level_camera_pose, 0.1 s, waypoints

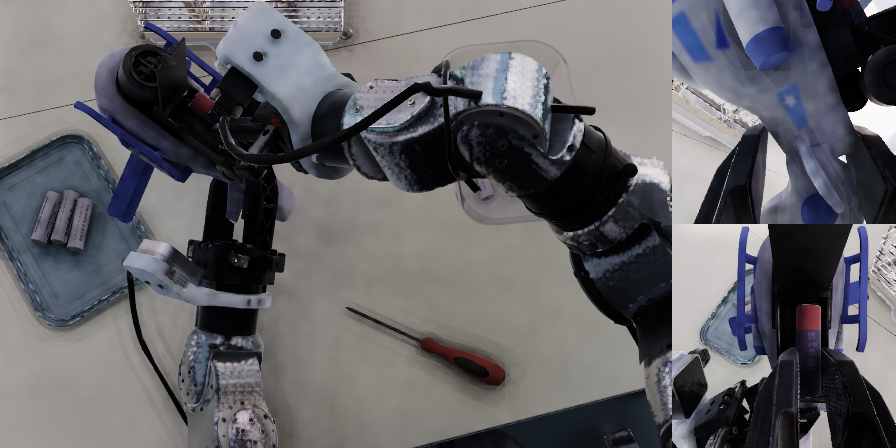R -76 524 265, -73 58 35, 49 10 87, 13. L -73 585 254, 11 -34 93, 67 -67 -32, 40. Camera 700, 0 94 33, 100 0 0
R481631316427558535549510587013 L482646314511466593567433468040

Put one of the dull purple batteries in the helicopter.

R480629316425556535548510587000 L482646314511466593567433468000
